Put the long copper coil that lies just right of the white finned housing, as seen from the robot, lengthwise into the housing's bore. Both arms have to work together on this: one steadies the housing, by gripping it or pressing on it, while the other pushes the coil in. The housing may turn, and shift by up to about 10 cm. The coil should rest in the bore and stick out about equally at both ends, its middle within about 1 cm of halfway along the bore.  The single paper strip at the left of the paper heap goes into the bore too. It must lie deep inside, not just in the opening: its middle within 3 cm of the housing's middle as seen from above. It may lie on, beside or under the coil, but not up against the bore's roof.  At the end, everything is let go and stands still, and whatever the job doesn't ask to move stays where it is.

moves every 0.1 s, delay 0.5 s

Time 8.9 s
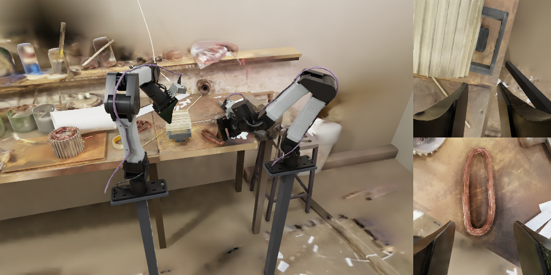C535 R516690535442544568575498566068 L460671528553582521538500407033

R498498500 L517507495499510495500
R499498500 L516507494498510495500
R499498500 L516507493498510495500
R499498500 L513505493498508495500
R499498500 L511503493498506495500
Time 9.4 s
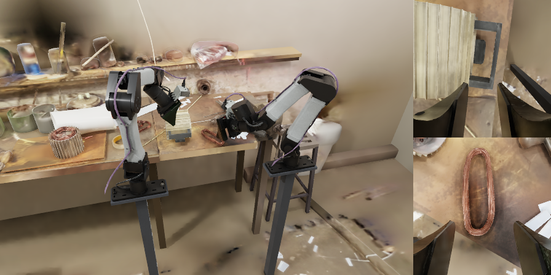C535 R516690535442544569576498566068 L464673528556581518528501404033

R499498500 L509502493498505495500
R499498500 L509502493497504496500
R499498500 L509502493497504496500
L508502493497504496500
L507502493498504496500
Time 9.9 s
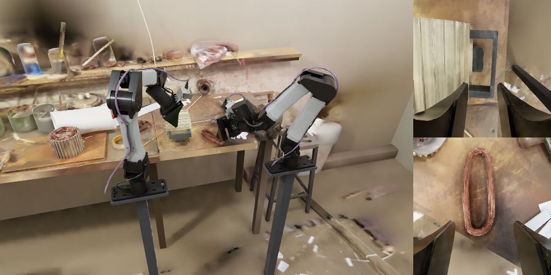C535 R516690535442544569576498565068 L466675529558580515522502403033

L505501494498502497500
L503501496
L501500498
hold
hold
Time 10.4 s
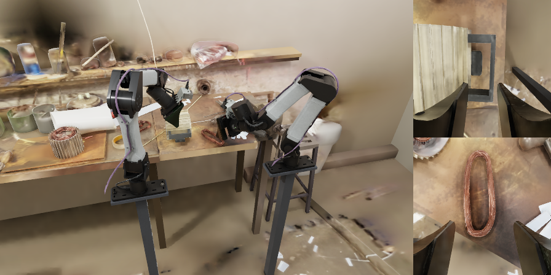C535 R516689535441543569576499565068 L467675528561579513520500402033

hold
R495511503500498500500 L501512498499500504500
R491519505500496500500 L503521497499500507500
R490521505500496500500 L503524497499500508500
R491521503500495500500 L499523502500498508500
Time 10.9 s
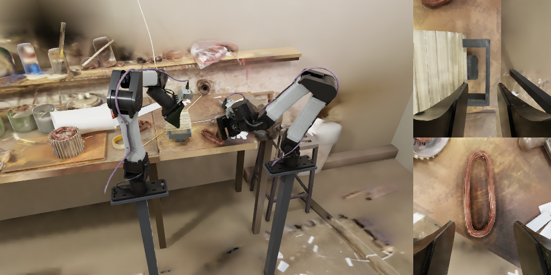C535 R516689535441543569576499565068 L468675527562577511519499402033

R493516502501495502500 L496518507502496507500
R495518502501495501500 L495517508502495506500
R499518500500495500500 L495514508502495506500
R501517499500496500500 L495512508502496505500
R503516498500496499500 L495511508502496504500
R504517498500496499500 L495511507502496504500
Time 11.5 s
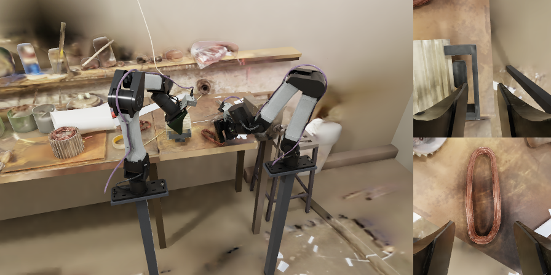C535 R512694536441543568575499566068 L471683524559580506514496401033

R505519498500496498500 L494512506501496504500
R506519498500497498500 L495511506501496504500
R506515498500497498500 L495508507502496504500
R506511498500497498500 L495505506502496504500
R506510497500497498500 L495503506502496504500
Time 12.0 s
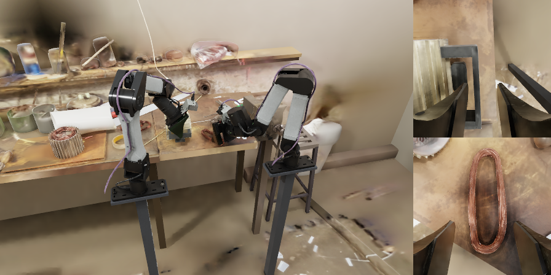C535 R510697537439542568574500567068 L471687524558581506515497401033

R507511497499497497500 L495502506501496503500
R507512497499497497500 L494502505501496503500
R506511497499497496500 L494502505501496503500
R503507498500497497500 L495501504501496503500
R501502499 L496501503501497502500
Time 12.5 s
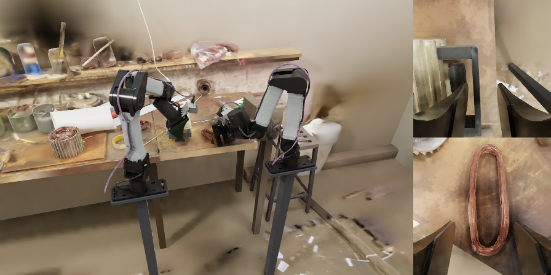C535 R510699537439541568574501567068 L471689524558581507515498401033

L497500502
L499499501
L499498501
hold
hold
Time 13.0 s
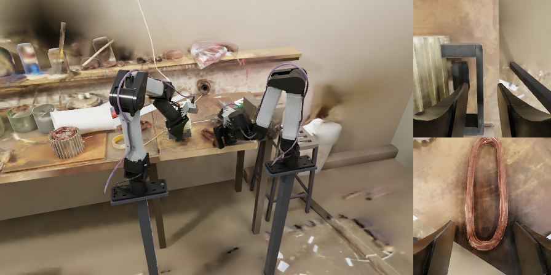C535 R512702537438543566573499569068 L470690525556583508517498402033

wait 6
R500501500500501500460 L501499500500501500467
R500501500500501500460 L501499500500501500467
R500501499499500500460 L501499500500501500485
R500501499499500500460 L500499501500500500494
R500501499499500500460 L500499501500500500494
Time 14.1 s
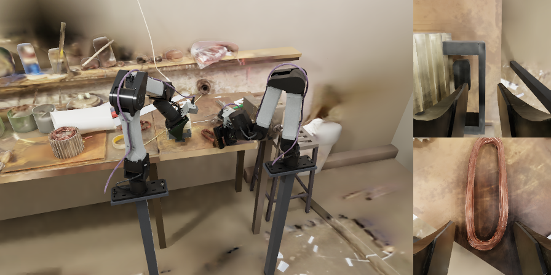C535 R512702537438543565572499570068 L470690525555583509519499402033

R500501499499500500460 L500498501500500500494
R504493498500494500490 L498498497500505500494
R508485497500488501490 L496498493501509500494
R504480494500481500490 L494498488501513500494
R495477490500475500490 L493498484500516500494
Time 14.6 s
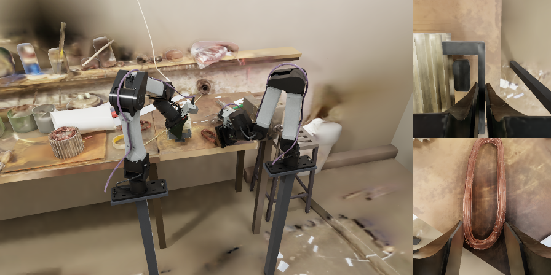C535 R512702537438543565572499570046 L470690525555583509519499402006

R481478486499471498490 L492498481499517499494
R474480485499469496490 L492497479498518499494
R466475488499468497490 L495496481497514498494
R466472492500470499490 L498496484497510498494
R475476493501476500490 L501495486496506497494
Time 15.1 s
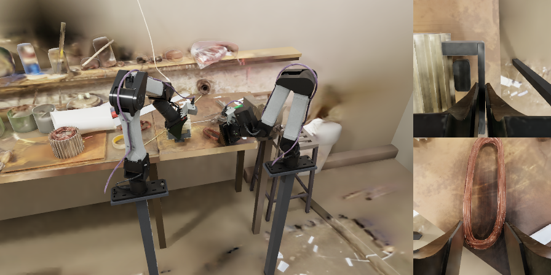C535 R515698537431543558565500576046 L468691524554584507511501401006

R483482496501476501490 L503495487496504497494
R488487500501476501490 L503495487495504497494
R490487503502479502490 L503495488495503497494
R489487503502481504490 L504495488495503497494
R489488500502482505490 L504495489495501497494
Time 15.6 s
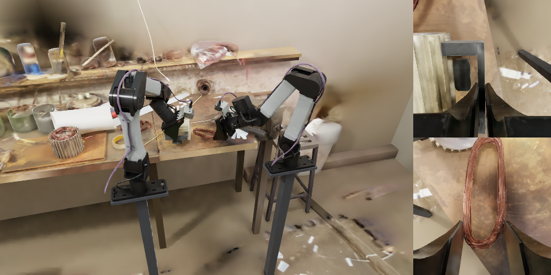C535 R506692536419548533539501592046 L465691522554584502498503400006

R490489503502484505490 L504496491495500497494
R490488505503485505490 L504497492496500497494
R490487506503486506490 L504498494497500498494
R490487505503487506490 L503498496498499498494
R491487502503490505490 L503498497
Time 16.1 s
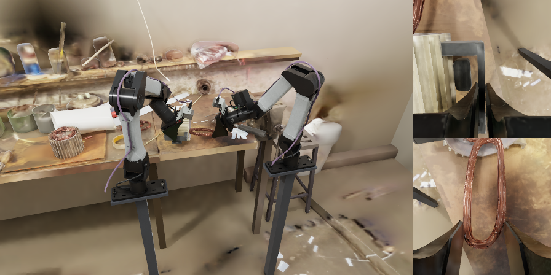C535 R505692538415549518522502598046 L465691521554584500496503400006

R491487500503492504490 L503498498
R491487499503494504490 L503499499
R492487500502495504490 L503499500
R492488501502496503490 L503499501
R494489501502497503490 L503499501
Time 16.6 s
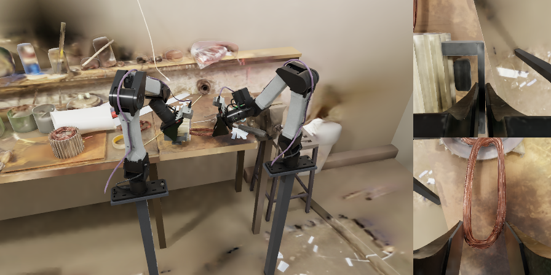C535 R505692540412546507510503599046 L465690520554584497495500400006

R496494501 L502499501
L502499501
L502499501
L501499502
L501499502
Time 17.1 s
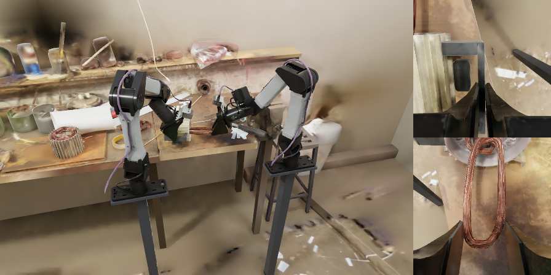C535 R503689540410544505506501600046 L465690519555584497495499400006

L501500502
hold
L501499502
L501499502
L500499502
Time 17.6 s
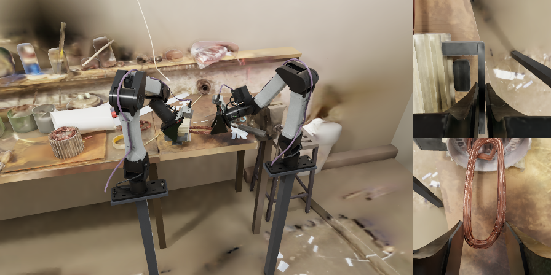C535 R503689540410543504505501600046 L465690519555583496496498400006

R490500504500496500490 L500499502
R479500507500493500490 L500499502
R468501506500493500490 L500499502
R464503500500495499490 L500499502
R463504496 L500499502
R464504497 L500499502
R473504502499503499490 L500499502
R479506504499505499490 L500499502
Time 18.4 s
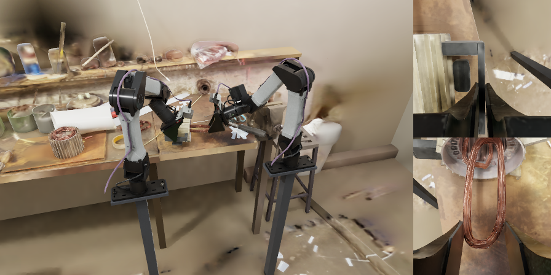C535 R497688544409542501501501600046 L465690519556583496496498400006

R482506505499505499490 L500499502
R482505505500505499490 L500499502
R483503505500505500490 L500499502
R487504504500505500490 L500499502
R490506504500504500490 L500499502
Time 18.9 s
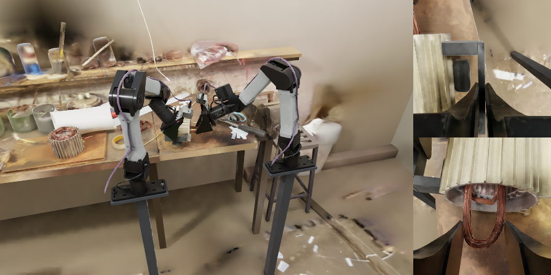C535 R484689541410543494494501600046 L465690519556583496496498400006

R491508505500504500490 L500499502
R490508504500504501490 L500499502
R490508503500504501490 L500499502
R492505502500503501490 L500499502
R494504501 L500499502
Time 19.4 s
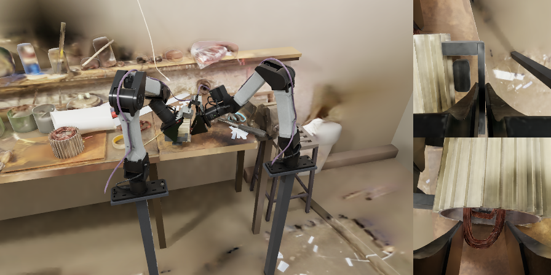C535 R479691542410544495495501600046 L465690519556583496496498400006

R496503500 L500499502
R496502500 L500499502
R496503500 L500499502
R496502500 L500499502
R497502500 L500499502
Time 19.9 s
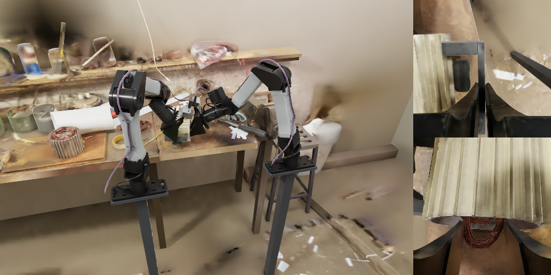C535 R478693543410543496496501600046 L465690519556583496496498400006

R499502500 L500499502
R500502500 L500499502
R501502500 L500499502
R501502500 L500499502
R501502500 L500499502
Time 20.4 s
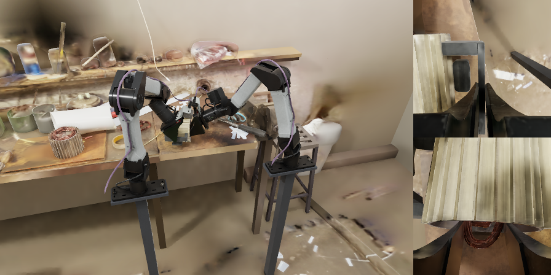C535 R477693542410543497497501600046 L465690519556583496496498400006

R501502500 L500499502
hold
L500499502
hold
hold
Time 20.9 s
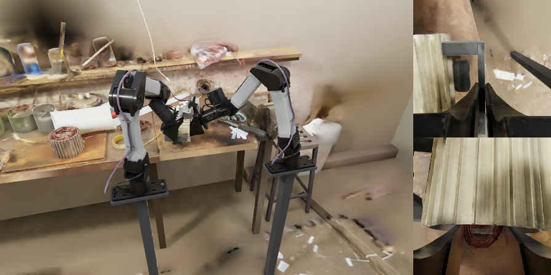C535 R476693543410543498498501600046 L465690519556583496496498400006

R501501500500500499514
R501501500500500499513
R501501500500500499511
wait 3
R515500499
R529498499
R538497499500505499500
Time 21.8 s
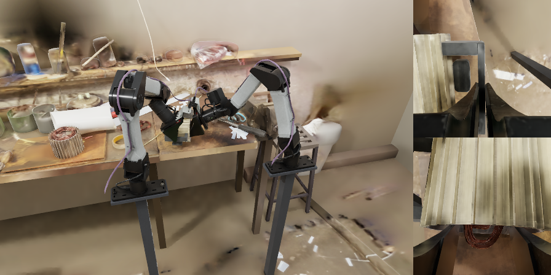C535 R476693543410543498498501600058 L465690519556583496496498400006

R539489499501509500500
R528481502502515502500
R519480506503520502500
R517484509502525501500
R515485508502528502500
R516485508502529502500
R518484511502531503500
R520483513502532504493
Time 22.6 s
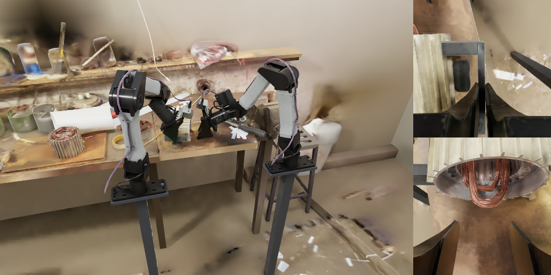C535 R488695541412547505507502600058 L465690519556583496496498400006

R522484513502533505493
R523485512502533505493
R525486512503533505500
R527488512503533505494
R529490511502533504500
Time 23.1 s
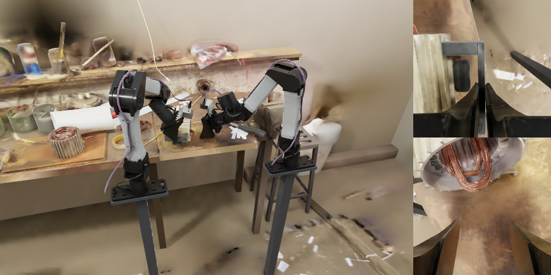C535 R494694541420551533538500592055 L465690519556583496496498400006

R532492510502533503494
R533493509502533503500
R535494508503533503494
R536495508504534503500
R536494508504534504494
